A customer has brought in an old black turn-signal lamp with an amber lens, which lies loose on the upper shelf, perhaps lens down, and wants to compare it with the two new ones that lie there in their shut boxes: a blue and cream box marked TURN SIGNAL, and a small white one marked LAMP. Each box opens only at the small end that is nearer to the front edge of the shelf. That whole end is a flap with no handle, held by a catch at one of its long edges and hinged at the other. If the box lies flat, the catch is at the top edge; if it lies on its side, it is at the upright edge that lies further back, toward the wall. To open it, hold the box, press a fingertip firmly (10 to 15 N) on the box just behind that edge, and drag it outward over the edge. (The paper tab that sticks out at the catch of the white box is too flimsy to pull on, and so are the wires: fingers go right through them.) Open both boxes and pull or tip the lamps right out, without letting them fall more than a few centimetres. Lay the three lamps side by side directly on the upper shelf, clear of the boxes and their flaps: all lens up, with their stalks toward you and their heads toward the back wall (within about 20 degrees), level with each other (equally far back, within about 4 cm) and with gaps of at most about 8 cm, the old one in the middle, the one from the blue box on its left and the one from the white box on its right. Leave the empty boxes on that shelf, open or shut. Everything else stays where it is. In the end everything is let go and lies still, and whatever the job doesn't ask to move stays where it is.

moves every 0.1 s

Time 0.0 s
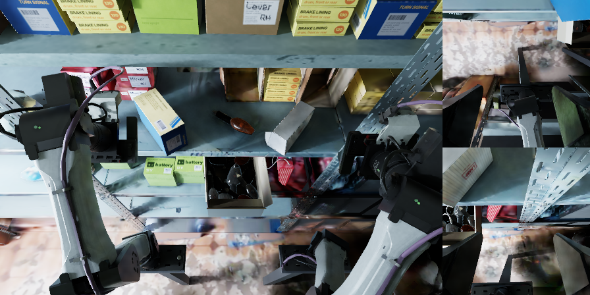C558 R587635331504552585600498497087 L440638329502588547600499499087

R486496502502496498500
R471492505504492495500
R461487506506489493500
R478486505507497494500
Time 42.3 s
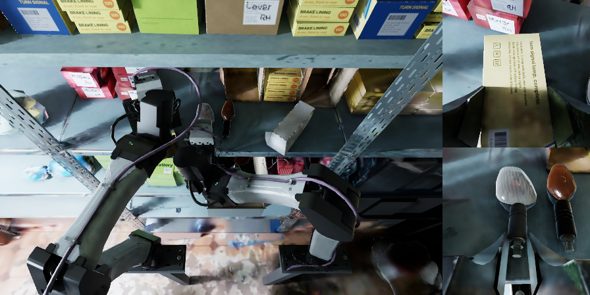C558 R491663363504511599600497496023 L455644368470536589595503531073

R495508514 L486468494513501502507
R495505512 L485468496512499502500
R496504511 L486468498512498502500
R496504510 L486468498512497502500
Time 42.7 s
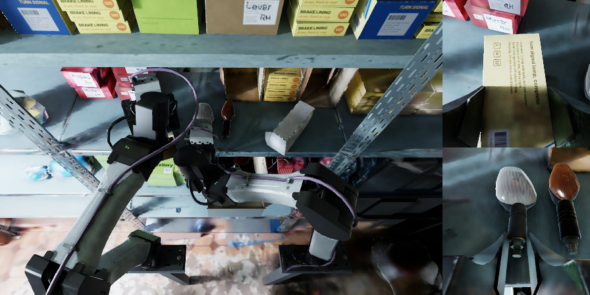C558 R490663364504511599600498496023 L455644367474536589596503527073

R496504510 L486468498513496502500
R497504510 L485468498513495502500
R497503508 L487470499512496502500
R498502505 L490476501510496501500
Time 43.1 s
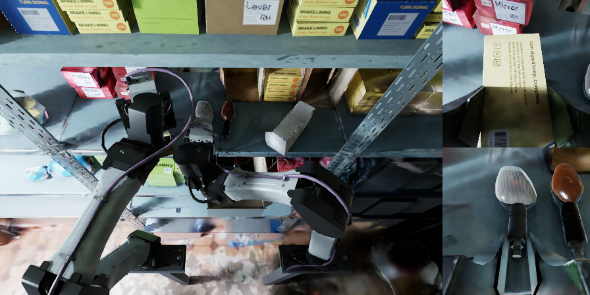C558 R490664366505510599600500495023 L453640366473531591596502528073

R499502502 L494484502507497501500
L497491503504498500500
R501502500 L499496502
R501502500 L500498501
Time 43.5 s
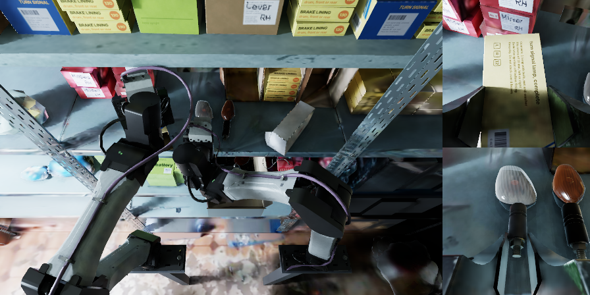C558 R489664367505509599600500495023 L451636367470525592595501530073

hold
R501502500
R501502500
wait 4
R501502500500501499514
R501501500500501499512
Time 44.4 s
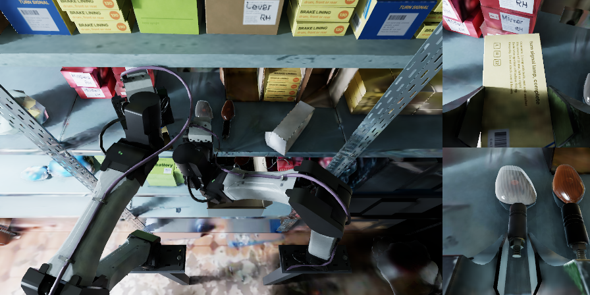C558 R489664367505510599600499495028 L451636367470525592595501531073

R501501500500501499511
hold
R501497499
R501497499
R501497499
R501497499
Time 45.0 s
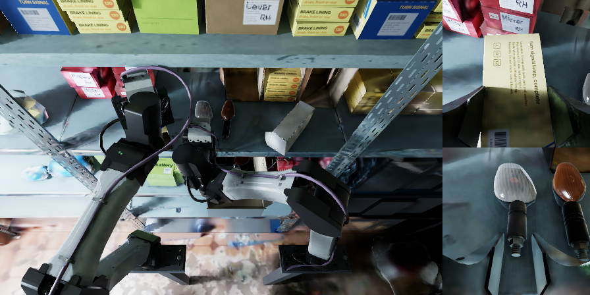C558 R489665367506510599600498494034 L451636367470525592595501531073

R500485492
R499473484
R507467485502502501500 L508498487504503500490
R515463485504503503500 L515495474509505499490
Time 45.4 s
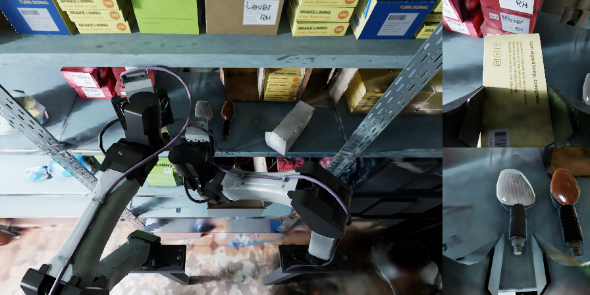C558 R489660365507509599600498493034 L452636365471524593596501530073

R524463490506506504500 L519493462513507499490
R521473493505505503500 L515492470511505499490
R526479497506507503500 L514491473512504500490
R531481501507508503500 L516493473512504501490
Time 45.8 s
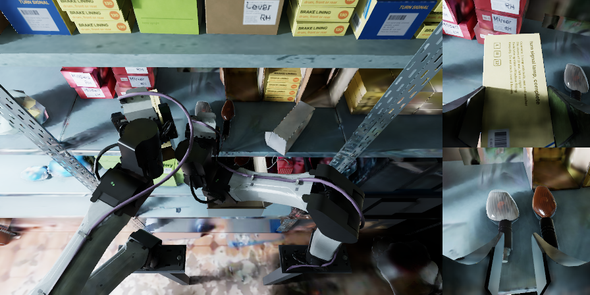C558 R494652364513504599599500487034 L458633355480514597598495521073

R538477504508510504500 L523499468513506502490
R531477504507508505500 L512496475511503501490
R534474507505509505510 L513494479511502501490
R537476510502509504510 L518496480511503502490
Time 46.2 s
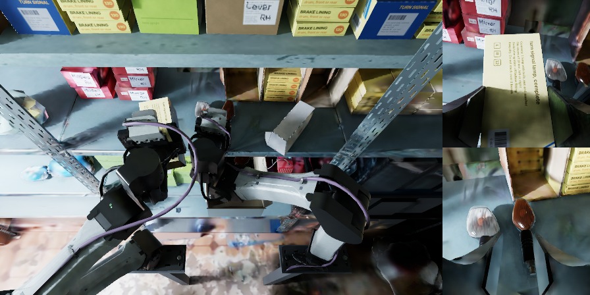C558 R503647366523499597597502477040 L465631346490502599599492511073

R542478514500510502507 L529502477510508503490
R543481517496510501510 L531504481510509503490
R540484518493510500510 L530502487509508503490
R537486518491509499506 L532504491508509503490
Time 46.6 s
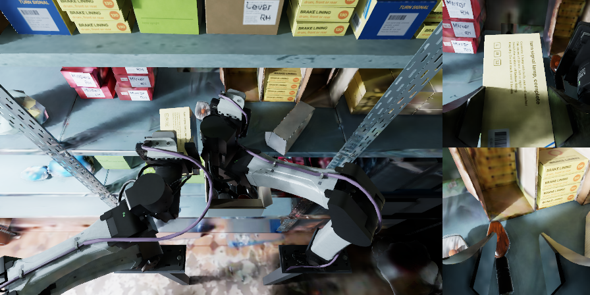C558 R516640373536502593593503464052 L477632340503493600600494497073

R539491516489508499509 L539507495506512504490
R540497513487507498509 L542511500505513505490
R539499512486507498506 L546513502504515506490
R527503505489503499500 L537511501503513505490
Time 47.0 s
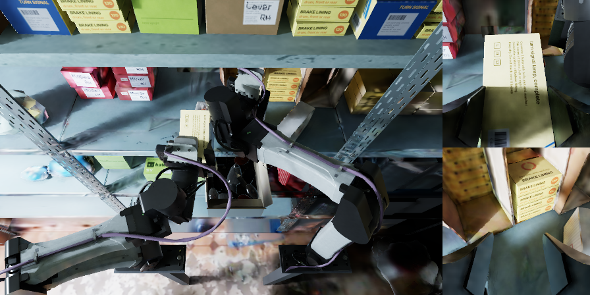C558 R529635380548509587588500452060 L488635340513490599599498487073

R527509501488503500509 L540510500503516505490
R530516500486503501509 L544511499503518504490
R536512501485505503505 L551514500503520506490
R528512500488504503500 L541514499503517505490
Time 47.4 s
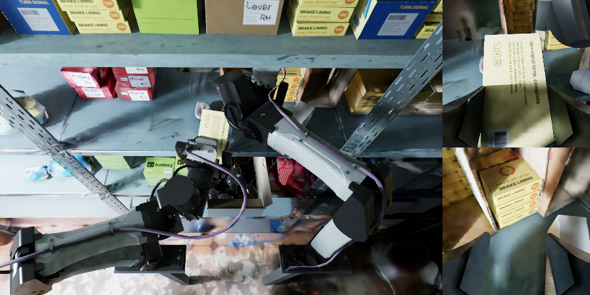C558 R540633382554517582584498446069 L500638341526490596597502474073

R526519494487504504506 L541513498503517505490
R528525489485503505506 L543511498503518504490
R533524487485505507500 L549511499504520504490
R527519488488504506500 L538507497503517502490
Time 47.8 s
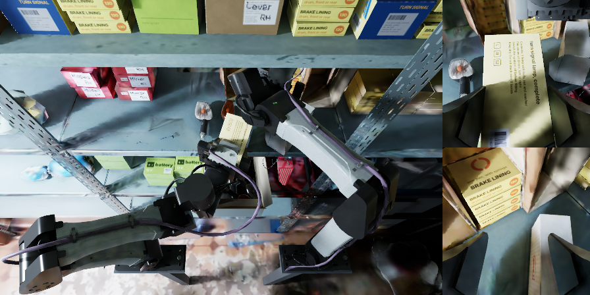C558 R550638381558528576580495441074 L512644342540493591591508460073

R526517482490504509500 L535504499503518502490
R528517476490504512500 L534501501503518500490
R533516472490504514500 L538504504502519501490
R527511475493504511500 L539511507499524503490
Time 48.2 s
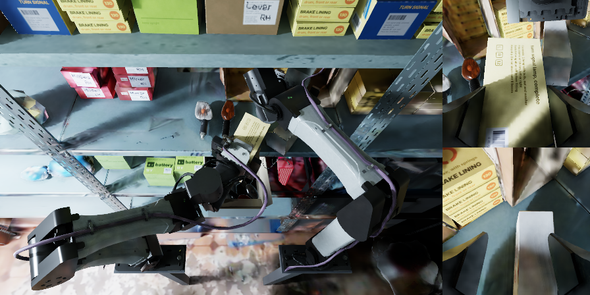C558 R559641377559539571577498436074 L521644344552492585585510449073

R514510480494501507500 L539517508497528504490
R503512486495499504500 L531523511493530505490
R500513489495499502500 L525532513490532507490
R501511490496499501500 L516540512487531510490
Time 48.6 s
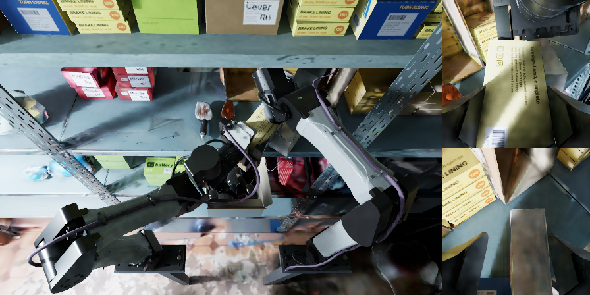C558 R561641375558542569577500436074 L528640351570489571572507431073

R501509490496500501500 L511548509485528512490
R501508491497499501500 L508552506485525514490
R498509493496498500500 L506554505487518514490
R498508496497498500500 L504555507490514515490
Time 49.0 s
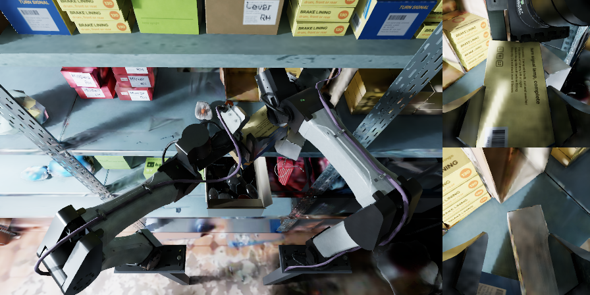C558 R562642373559543568575501434074 L529639352582493556556501417073

R495506498497498500500 L503556511492511515490
R494505499497498500500 L502558513493511516490
R493504500498497501500 L501559515494510516490
R491504502499497502500 L501561517495509517490
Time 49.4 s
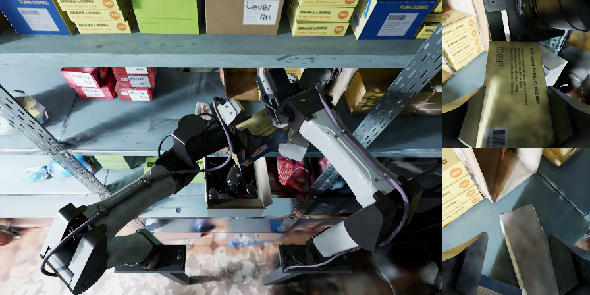C558 R564642372562542566574497433074 L529639352588496547546496412073

R489504503499496503500 L500562519496508517490
R488503504499496504500 L500563519498506517490
R486502505500495504500 L500563519500503517490
R484502506501495505500 L500563518501501517490
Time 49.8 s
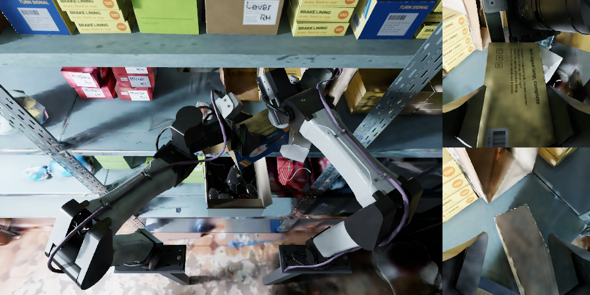C558 R566643371563542565573495432074 L529639353592498538538491408073

R484502506501495505500 L500563518502499517490
R483502506501495505500 L500563518502498517490
R483501507501495505500 L500563518502498517490
R483501507501495505500 L500563518502498517490
R483501507501495505500 L500563518502498517490
R483501507501495505500 L500563518502498517490
R483501507501495505500 L500563518502498517490
R483501507501495505500 L500563518502498517490
R483501507501495505500 L500563518502498517490
R483501507501495505500 L500563518502498517490
R483501507502495505500 L500563518502498517490
R500500500500500500500 L500500500500500500490
hold
